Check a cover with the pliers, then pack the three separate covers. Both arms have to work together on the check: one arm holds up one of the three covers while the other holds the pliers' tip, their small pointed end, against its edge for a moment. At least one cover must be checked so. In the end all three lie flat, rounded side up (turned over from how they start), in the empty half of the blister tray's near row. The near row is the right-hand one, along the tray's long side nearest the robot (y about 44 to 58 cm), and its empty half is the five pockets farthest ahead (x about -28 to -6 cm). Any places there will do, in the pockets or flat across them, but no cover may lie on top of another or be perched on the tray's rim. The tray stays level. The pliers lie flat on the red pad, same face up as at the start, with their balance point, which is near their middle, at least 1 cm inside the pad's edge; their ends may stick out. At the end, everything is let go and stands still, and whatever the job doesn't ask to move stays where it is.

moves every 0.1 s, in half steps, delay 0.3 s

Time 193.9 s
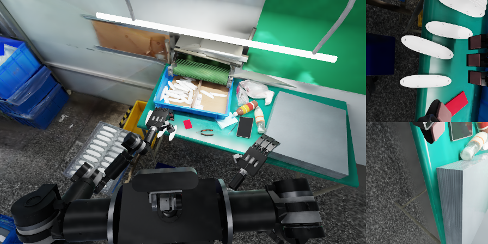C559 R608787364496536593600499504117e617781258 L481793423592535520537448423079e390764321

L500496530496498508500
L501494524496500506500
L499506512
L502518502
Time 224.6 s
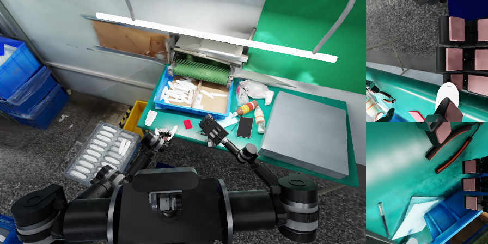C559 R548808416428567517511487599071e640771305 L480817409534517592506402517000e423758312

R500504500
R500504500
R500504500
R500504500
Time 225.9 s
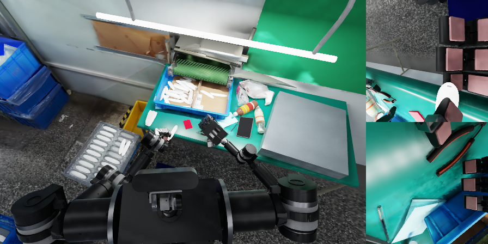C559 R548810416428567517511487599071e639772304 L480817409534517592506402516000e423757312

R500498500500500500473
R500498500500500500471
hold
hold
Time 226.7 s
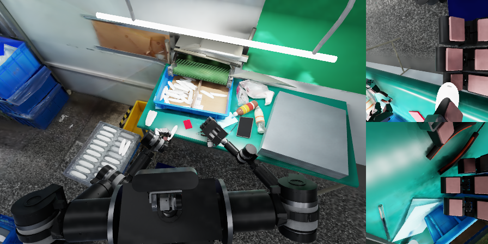C559 R548809416428567517511487599031e640771305 L480817409534517592506402516000e422758311

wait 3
R498488498 L498488496
R498474496 L496476494
R481462489500506500500 L486454499500496496500
R465458482500514500500 L476436505498494494500
R435458471502522500500 L474438509498494494500e473500525
R414460464502530500500 L475444513500494494500e470496531
R398460457500534502500 L481460511
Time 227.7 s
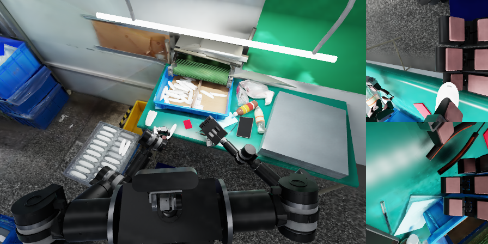C559 R545802414429567521517487598031e638771308 L477808409533518593504402517000e421758312

R396460457498536502500 L490478505500498498500
R400466461498532504500 L496490504
R402468467500528504500 L500496502e485496517
R415478486500518502500 Le483496517
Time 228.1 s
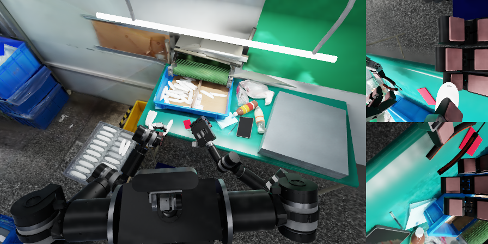C559 R527793406439568540543486589031e615776307 L473799410530517594500402518000e417758316

R424488502500508500500 L496498502
R452496508
R470496504
R488500503
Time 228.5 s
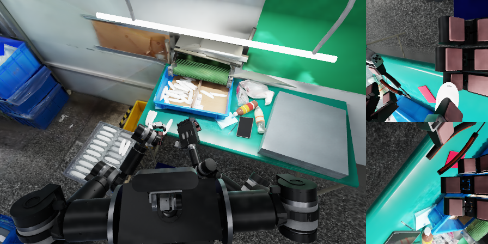C559 R509789403445567549556487582031e588778303 L473799411530517594500402518000e415758318

Le489496511
Le491496512
hold
hold
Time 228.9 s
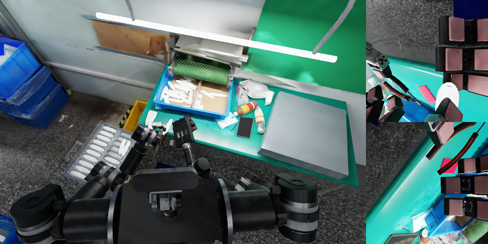C559 R505789404445567549556486582031e582776305 L473799410530517594499402518000e414758318

hold
hold
hold
hold
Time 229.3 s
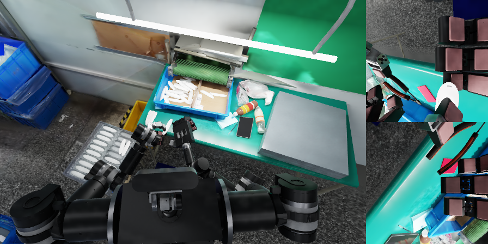C559 R505789404445567549556486582031e582776305 L473799411530517594500402518000e414758319

hold
R492500504
R484502507
R482502509
R484502509
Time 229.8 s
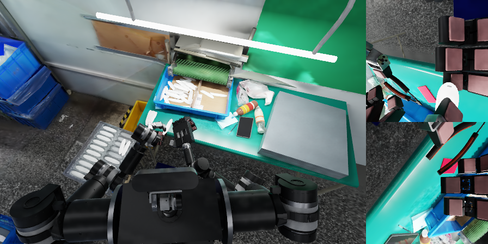C559 R504789404445567549556487582031e581776305 L473799410530517594500402518000e413758319

R486502507
R488504505
R494502502
hold
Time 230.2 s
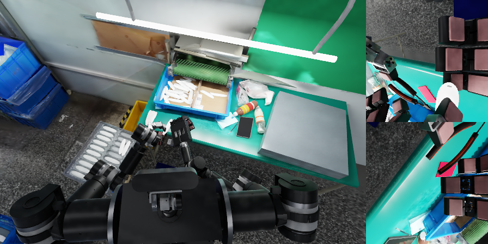C559 R501789406445567549556487582031e578775306 L473799410530517594500402518000e413758319

hold
R498500500
R498500502
Re506498508
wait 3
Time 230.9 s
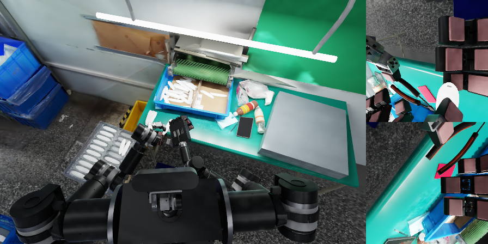C559 R499790406445567549556486582031e577774307 L473799410530517594500402518000e413758319

hold
hold
hold
hold
R498502500
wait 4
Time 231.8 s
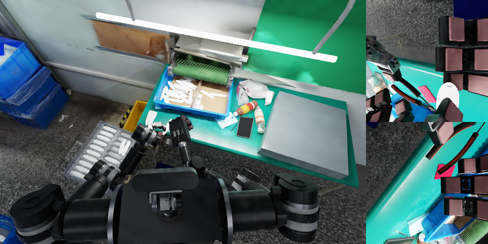C559 R499790407445567549556486582031e578774308 L473799410530517594500402518000e413758319

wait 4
R512500497
R526502491
R538512510500504500500 L490500497502494492500
R538518532500508500500 L480498495505490484500
R545528566500512500500 L455498486508480464500e434558455
R549536591500514500500 L433494481515472449500e416576422
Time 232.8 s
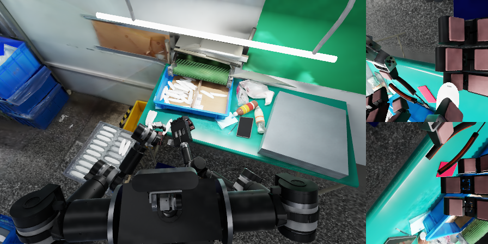C559 R504791407445567550557487581031e580775308 L472798411529515595497401516000e410760316

R548536587500514498500 L411498473517464439500
R540532578500514500500 L402496467518458427500
R525536551500510500500 L398502465518458427500
R515534529 L400502467520458427500
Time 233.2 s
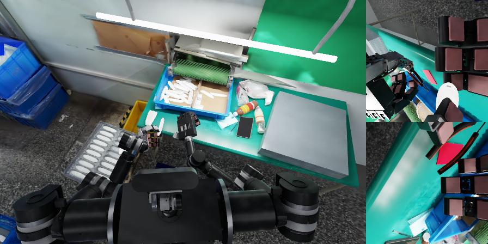C559 R514798423450567555565487575031e580772314 L460795408510496599458409500000e398772300

R507532512 L403504473514460427500
R502526504 L401512477506460424500
R500512500500502498519 L400514493498462422500
R500502500500502498519 L398526499490466419500
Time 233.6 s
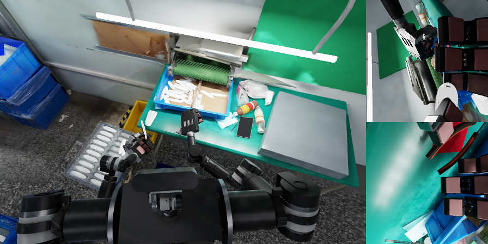C559 R518806431452567557568487572031e578769319 L438793402472487595420449469000e387781272

R498500500500500500522 L399532515482472419500
R500498500500500500517 L405540525474480419500
R500482500500500500505 L408544537468488422500
R500466500 L412552546462494424500e473496563
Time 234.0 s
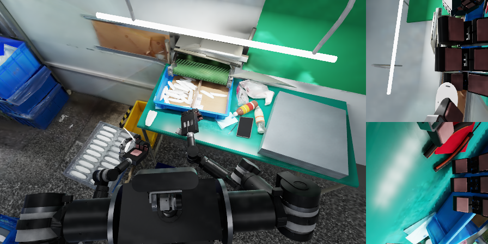C559 R518807431453567557568486572061e577769319 L416798402449520584414500448000e380782262

R509462486 L409550553460496422500e474490585
R518464471 L415550554460498422500
R539468436 L417546552462498428500
R555470409 L425540550467498434500
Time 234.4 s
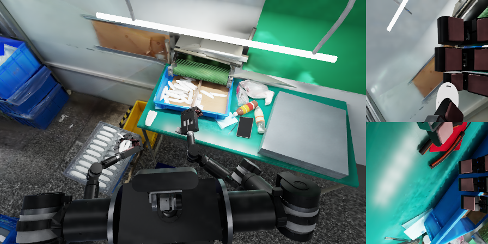C559 R518801430453567557568486572066e580770317 L397809411473569567429532438000e372780274

R564476393498500502530 L440532541475500447500
R566478387498500502530 L450522531480500461500
R559482401500500502509e559528413 L467514522485498473500
R548486420e544518428 L481506515493498486500
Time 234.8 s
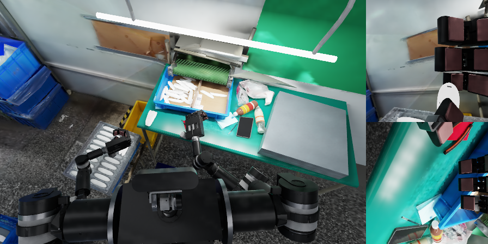C559 R528793412453567557568486572086e591777305 L382820420513588546449546427000e364774295

R531490446 L492504506496500494500
R520496467 L498498504
R509498486 L500500500
R502500496
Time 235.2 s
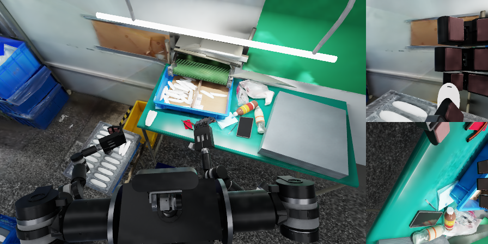C559 R539790395452567557568487572094e601782291 L377822424525588539456547423000e359768307

hold
hold
L496514494
L493528488
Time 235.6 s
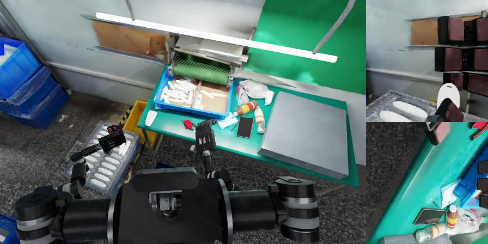C559 R540790393452567557568487572094e603783289 L377822424525588539456547423000e358768307

L489534481
L485536475
L484530461
L484524451
L486534451
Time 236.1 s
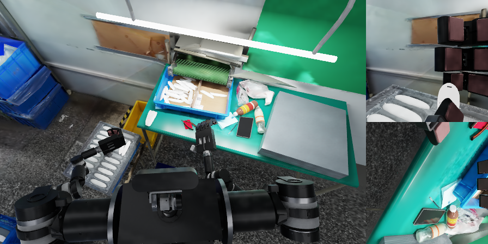C559 R540790393453567557568487572094e603783289 L375829420525588540456547424000e357768306

L486540457
L490534469
L495524482
L498510492500500498535
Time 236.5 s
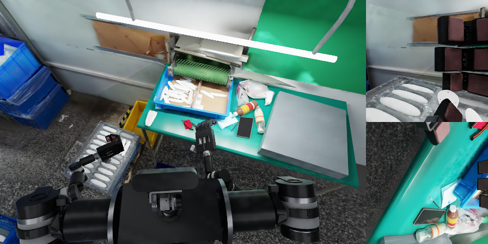C559 R540790393453567557568487572094e603783289 L372834411525588540456547424000e356769303

L498502498500500498535
L498500502500500500511
hold
hold
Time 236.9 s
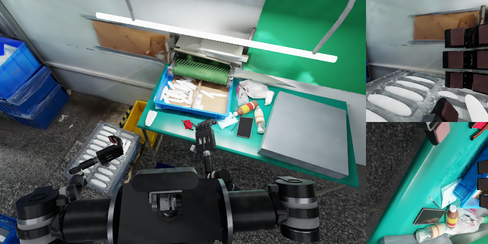C559 R540790393453567557568487572094e603783289 L371838407526588540456547423037e354769303

hold
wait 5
L497500484
L492500470
L490498463
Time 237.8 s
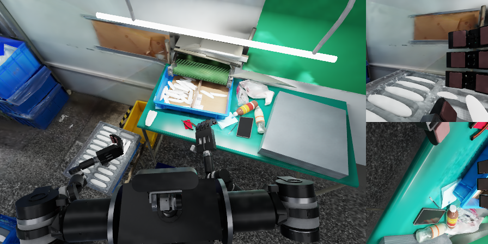C559 R540790393453567557568487572094e603783289 L371838408526588540456547423036e354769302

L490490465
L491460472
L491430480
L477408475502500502540
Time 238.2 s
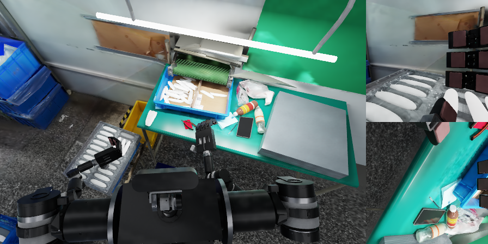C559 R540790393453567557568487572094e603783289 L369837401526588539456547423036e354773293

L464396468500500502540
L461408472502500502513
L463426476
L477454485
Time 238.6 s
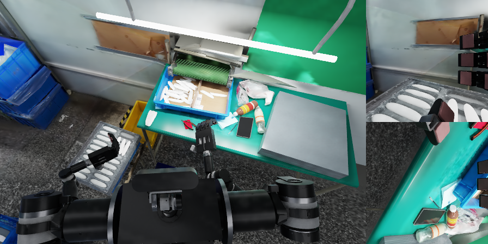C559 R540790393453567557568487572094e603783289 L364817396526589539456546423076e353776280

L484472491e498498496
L494488496e504500502
hold
hold
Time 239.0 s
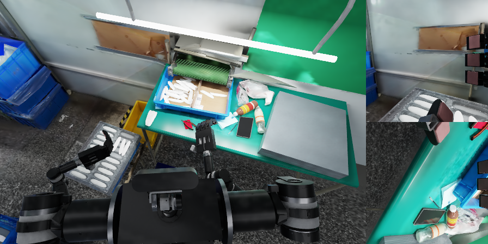C559 R540790393453567557568487572094e603783289 L359806392525588540456547423077e350776274

hold
hold
hold
hold
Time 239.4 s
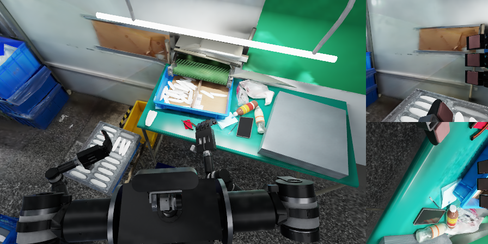C559 R540790393453567557568487572094e603783289 L358806392525588540456547423077e351776274

hold
hold
hold
hold
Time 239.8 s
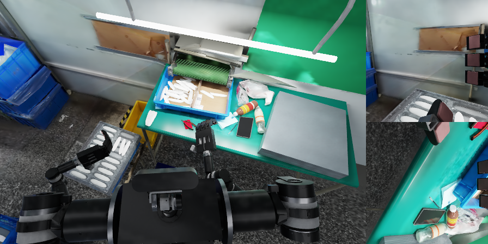C559 R540790393453567557568487572094e603783289 L358806392525588540456547423077e351776274

hold
hold
hold
hold
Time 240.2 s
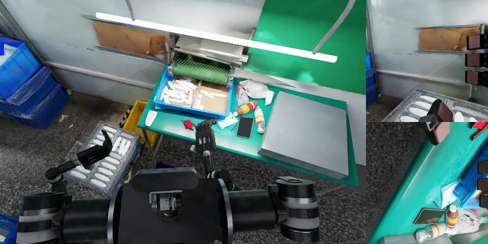C559 R540790393453567557568487572094e603783289 L358806392525588540456547423077e351776274

done
